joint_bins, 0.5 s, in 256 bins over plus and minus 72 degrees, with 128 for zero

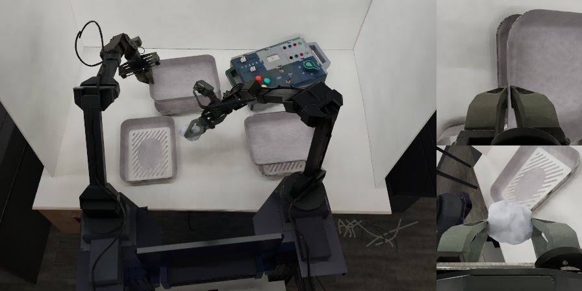R joints 28 6 38 67 49 -62, 247 22 176, -11 76 -65, 63 -45 -63, 55. L joints -7 44 -27 -20 73 -4, 528 152 107, -3 -32 -95, 4 -95 32, 2. Camera -425 15 1233, 50 -6 -86, -12 -99 0

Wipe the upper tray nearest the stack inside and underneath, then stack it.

156 119 129 79 102 140 110 128 128 128 129 128 128 0
